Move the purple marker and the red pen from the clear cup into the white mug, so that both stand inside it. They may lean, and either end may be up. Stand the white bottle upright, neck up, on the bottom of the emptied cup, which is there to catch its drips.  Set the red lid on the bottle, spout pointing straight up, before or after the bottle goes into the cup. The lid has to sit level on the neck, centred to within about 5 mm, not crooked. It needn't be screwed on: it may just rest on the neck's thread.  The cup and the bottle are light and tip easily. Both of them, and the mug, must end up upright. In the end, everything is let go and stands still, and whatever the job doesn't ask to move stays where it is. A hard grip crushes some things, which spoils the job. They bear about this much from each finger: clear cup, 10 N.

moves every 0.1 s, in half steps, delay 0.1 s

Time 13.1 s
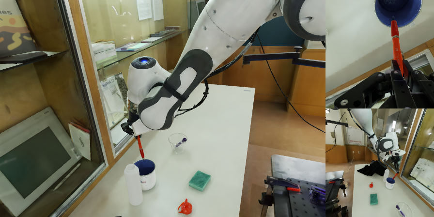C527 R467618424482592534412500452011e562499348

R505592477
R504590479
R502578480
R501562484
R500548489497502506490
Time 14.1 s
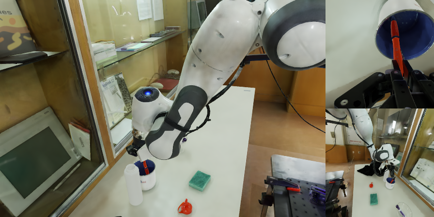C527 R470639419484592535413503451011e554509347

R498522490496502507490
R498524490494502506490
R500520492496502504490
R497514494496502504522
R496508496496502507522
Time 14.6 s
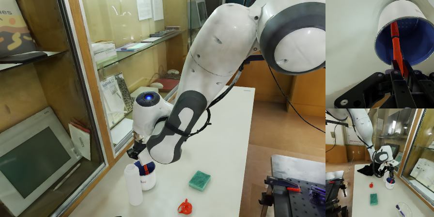C527 R470642418484592535413504451011e553510347

R494504497496502507522
R496504496496502507513
R496506496496504507500
R498506496496502504500
R500504497
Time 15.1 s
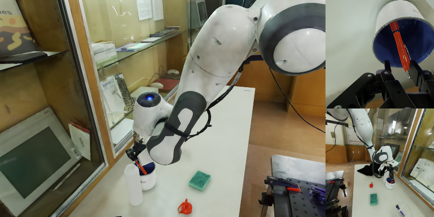C527 R470643418483592534412501453034e553511347

hold
hold
hold
hold
hold
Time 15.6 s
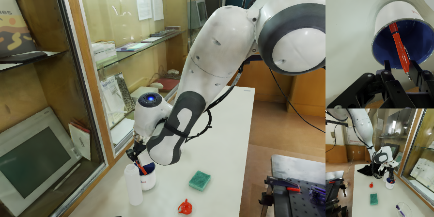C527 R470643418482593533412500453034e553511348

hold
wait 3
R513472504497500497500
R526446508493500496500
R550440526490498493500
R572442538484500491500
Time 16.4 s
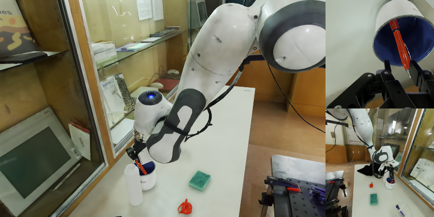C527 R470641419482593533412500452034e554509349

R587452544483500489500
R573466533486500492500
R573476531486498492500
R573482528484498491500
R577486535483498489500
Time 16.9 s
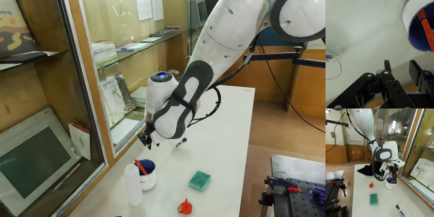C527 R482634429485595527413500451034e562501357

R563486530486500492500
R566486535486500492500
R569488535486498492500
R577488540484498491500
R563490532487498493500
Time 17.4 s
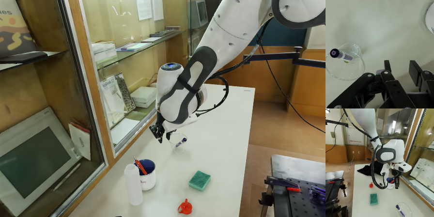C527 R494633438489598519413500450034e568498364

R566490535486500492500
R565494534486500492500
R565496534486500492500
R557494535487500493500
R547498531487500493500
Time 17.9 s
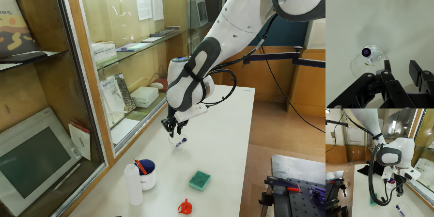C527 R506633446493599513414500449034e573497370

R533502526489500495500
R525504521490500496500
R517506517493500496500
R513506515493500496500
R510508515494500494500
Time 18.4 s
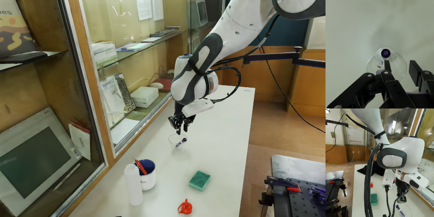C527 R514633451495600508414500449034e575497374

R509508517494500494500
R510510518494502494500
R509512520494502494500
R506512517496502496500
R500512514
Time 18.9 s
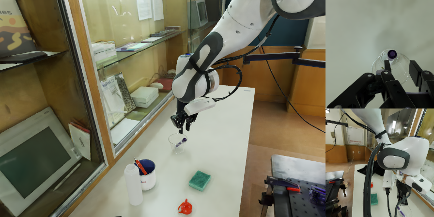C527 R516633452496600506414500448034e576497375

R499510510
R496510507
R495510509
R496508510
R497508509
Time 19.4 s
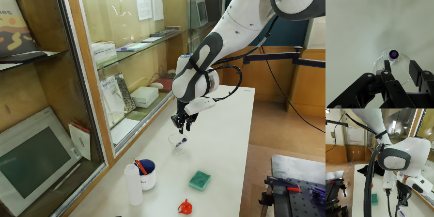C527 R516634453496600506414500448034e576497376

R499506507
R499504504
hold
hold
hold
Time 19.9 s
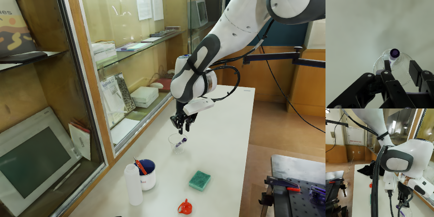C527 R516635454497600505414500448034e575499377

hold
hold
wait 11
R503520500
R501536501
R502550504501498501500
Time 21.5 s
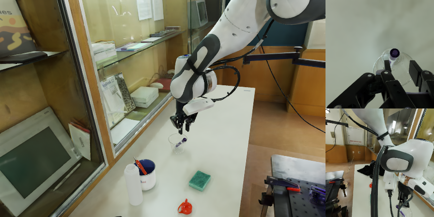C527 R516635454497600505414500449034e575499377

R500554506
R495554509
R492548509
R490542510
R489536512500498506500
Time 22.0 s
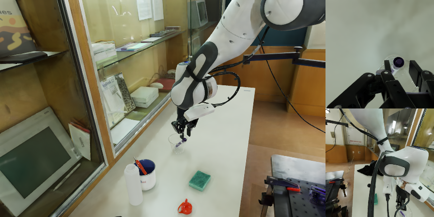C527 R517642453499600505414501449034e573502378

R488534513500498506500
R488534516503496506500
R486534517503496506500
R485530516503496506500
R485524516502496504500
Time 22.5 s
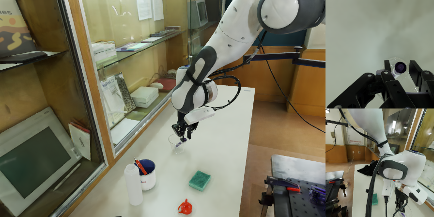C527 R518646453499600505413501450034e572504379

R485520516502496504500
R485516516502496504500
R486516514502496504500
R488516513502496504500
R490514513502496504500
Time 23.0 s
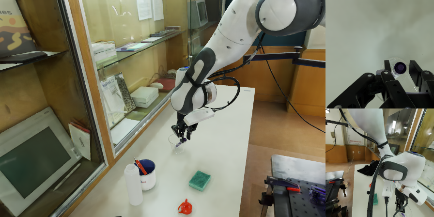C527 R517647453498600505414501450034e571505380

R493512510
R496506507
hold
hold
R500496497
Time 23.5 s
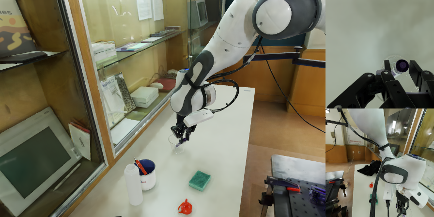C527 R516649455497600505414500448034e571507382

R501496496
R503496497
R503496497
R503496497
R503496497
R503496497
R503496497
R503496497
R503496497
R503496497
R503496497
R503498497
R504498496
R504500496
R504500496
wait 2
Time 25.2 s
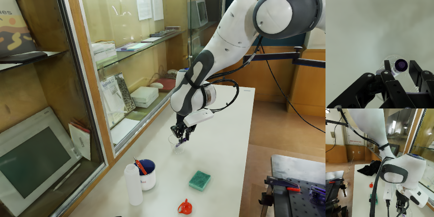C527 R516648455496600505414500448034e571507382

hold
hold
hold
R499500501500500500466
R499500501500500500466
R499500501500500500469
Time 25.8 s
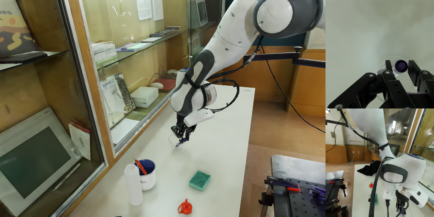C527 R516648455496600505414500448025e571506381

R499500501500500500479
R499500501500500500482
R499498501500500500482
R503472494497504500482
R508444486493508502490
R506406467483520500490
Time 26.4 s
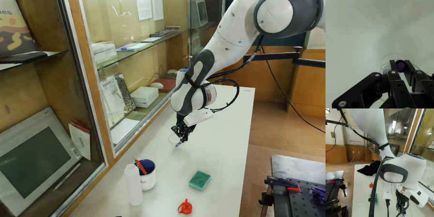C527 R516647455496600505414499449017e572505381

R507376449475530501490
R484370424468538502490
R464374405465542502490
R451406401469540501490
R445436407473534499490
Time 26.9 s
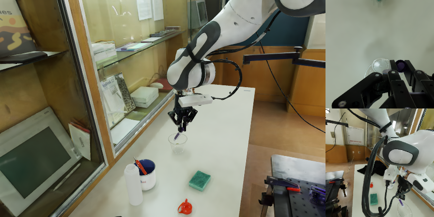C527 R512627445493599490407490466017e578496375

R444458417474532498490
R459478442480524498490
R455482449480524498490
R448480450480526498490
R436476445477528498490
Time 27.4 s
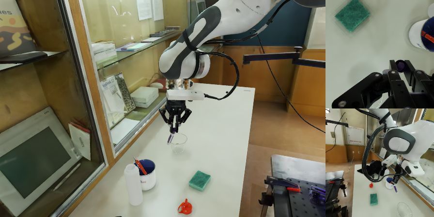C527 R503619431489597478403485483017e579492371

R445480456483524498490
R441482455483524498490
R438486452480526498490
R429486444477528498490
R441492458482522496490
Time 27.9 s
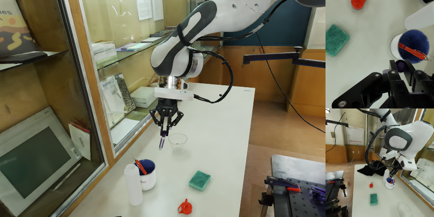C527 R492615420484594469402482498017e578492369

R438498458482522496490
R434504459480524498490
R432508458479524496490
R435510463482522496490
R441516472483520495490
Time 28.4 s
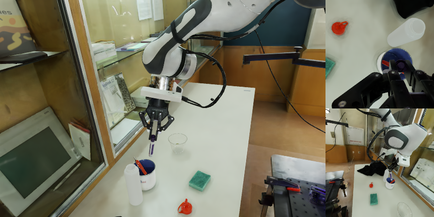C527 R482613409478590462403481513017e576493368

R449518479486518495490
R456520486487516496490
R462520491490514496490
R466518495490512496490
R469518498491510497490
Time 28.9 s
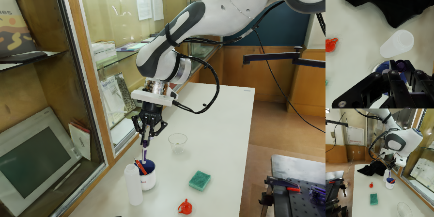C527 R476614404475587458404482522017e574495369

R469518498493510496490
R469518498493510496490
R469516498493510496490
R473516502494508497490
R478514506496506496490
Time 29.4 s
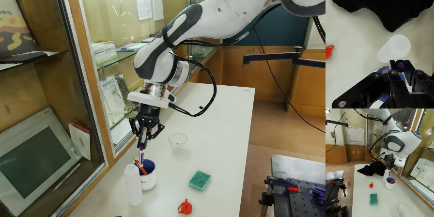C527 R473615401473586456405483525017e573496369

R482514510496506496490
R483512509497506497490
R485512510497506497490
R486512509497504497490
R486512509
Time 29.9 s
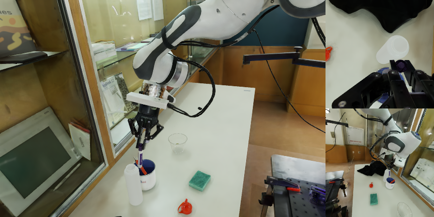C527 R472615401473585455405483527017e572497369

R490508507
R496504504
hold
R503496500
R506494500
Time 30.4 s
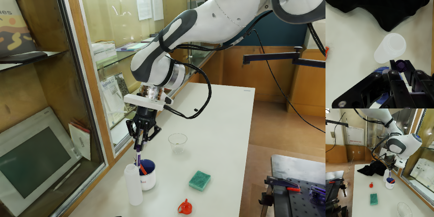C527 R470617402473585455405484528017e570499370

R506496500
R504498498
R506498497
R504498498
R504498498
R506498500
R506498500
R506498500
R504498498
R504498498
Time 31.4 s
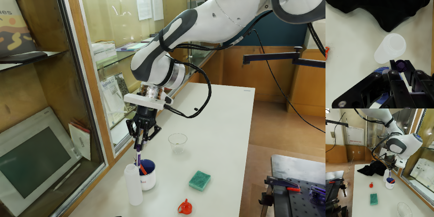C527 R470617402473585455405485528017e570499371

R504498498
R504498498
R504498498
R504500498
R504500498
R504502498
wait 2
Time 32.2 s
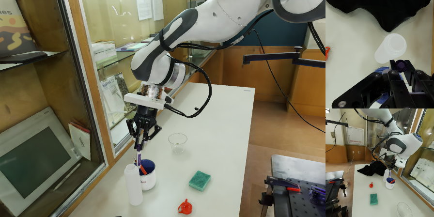C527 R470616402473585455405485528017e570499371

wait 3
R496524504
R493548504
R488578510
R482596516
R476602519
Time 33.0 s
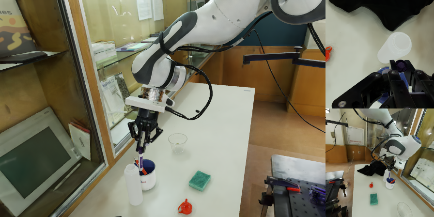C527 R472621402474585455405487528017e570500371

R469592521
R464576521500500506490
R461562521500500508490
R461550521500500508490
R462544517500500508490
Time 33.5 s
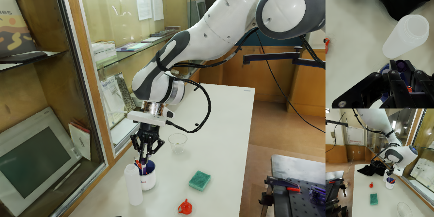C527 R472634403477586455405489528017e565507374

R464534515500500508490
R465532514499500510490
R465532514499500510490
R466534515499500510490
R468536514500502508490
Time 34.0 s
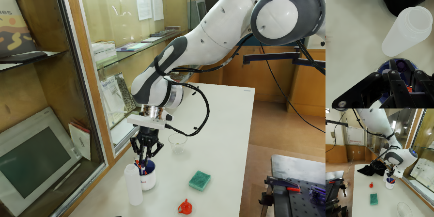C527 R471638404477586455405489528017e563510375

R468532514500502508490
R468528511500500508518
R469522509499500510518
R469518509499500510518
R469516509499500510517
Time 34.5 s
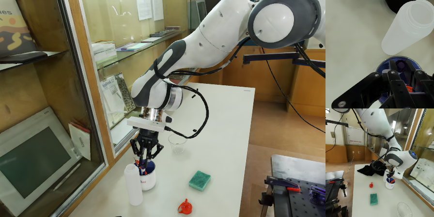C527 R471640405477586455405489528023e563512376

R470516508499500510508
R476516508499500507500
R483514506
R490510504
R494502503
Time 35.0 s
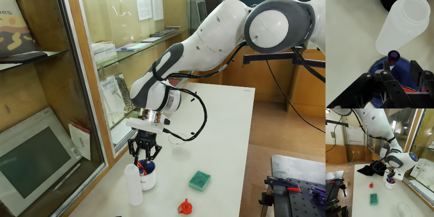C527 R468642406473585455405485528035e561514377

hold
R501494499
R503494497
R504496496
R506496497
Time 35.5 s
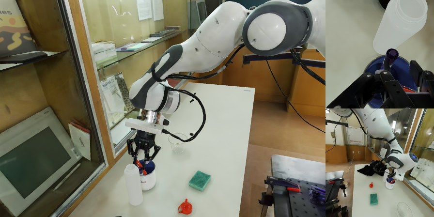C527 R467642406473585455405485528035e561516378

R506496497
R506496497
R506496497
R506496497
R506496497
R506496497
R506496497
R506496497
R506498497
R506498497
R504500498
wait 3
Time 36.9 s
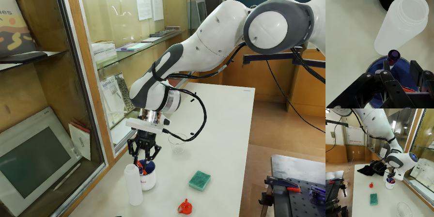C527 R467642406473585455405485528035e561514377

hold
R502480504508502494500
R504460510515502490500
R504436498528502482519
R501422484538502475519
R493418463545504473531
R489420448547504473522
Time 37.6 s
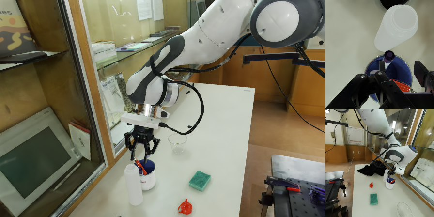C527 R467633406479591464404489528052e562509371

R489432439547504473521
R489440439547504473512
R493464458539504479508
R495484476531504485500
R498500490522502488500
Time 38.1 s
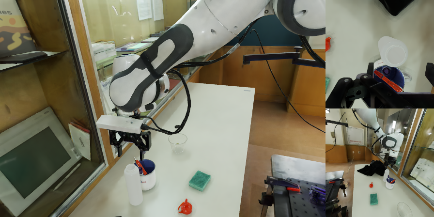C527 R464621393494599488404497527078e562500354

R500508503518502490500
R496508502517502491500
R494508500515500493500
R493508502511500494500
R494508503510498496500
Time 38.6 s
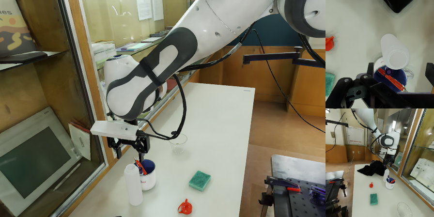C527 R464620391498600496404499529078e562500349

R493508507508498497500
R495508509507498496500
R495508509507498496500
R492508506506498497500
R490506504
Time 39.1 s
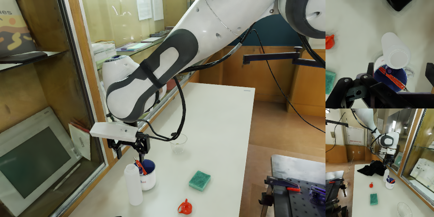C527 R464621391499600498404500529078e561500348

R489504503
R490502504
R493500504
R497498503
hold
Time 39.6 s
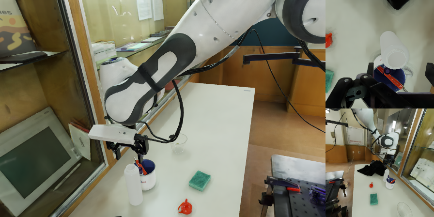C527 R463622391500600500404500528078e560501348

hold
hold
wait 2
R501524499
R501546499
R500560497
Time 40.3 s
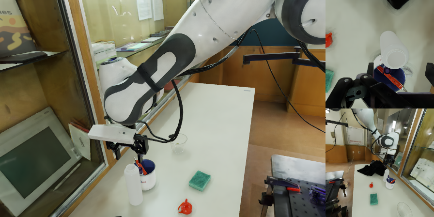C527 R463622391501600500404501528078e560502348

R497560497
R491554497
R487544496499502507500
R484534496499502507500
R484528496496502507500
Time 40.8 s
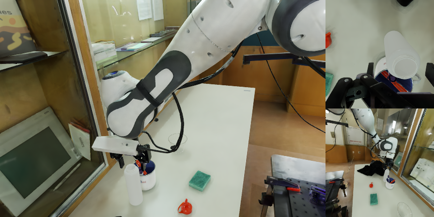C527 R465631392503600501404503528078e557506348

R486526495496502507500
R484524496496502507500
R484524496496502507500
R484524496496502507500
R483518495496502507500
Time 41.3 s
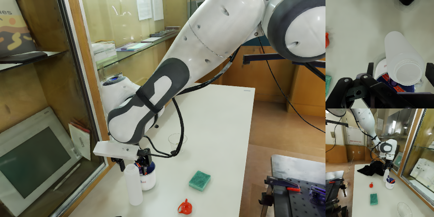C527 R465635392504600502404503527078e555507348

R484514493495502509500
R484508493495502509500
R486506495495502509500
R486506495496502507500
R486506495496502507500
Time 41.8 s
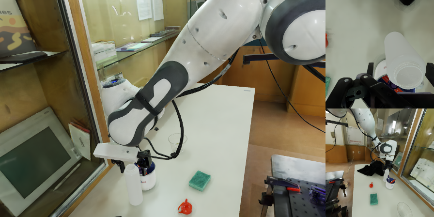C527 R465637392503600502404503528078e555508348

R490506496496502507500
R493504499
hold
hold
hold
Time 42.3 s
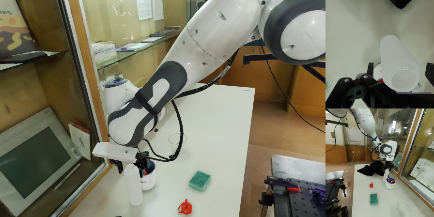C527 R463637391500600500404500530078e555509349

hold
hold
hold
hold
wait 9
R501498499500500500460
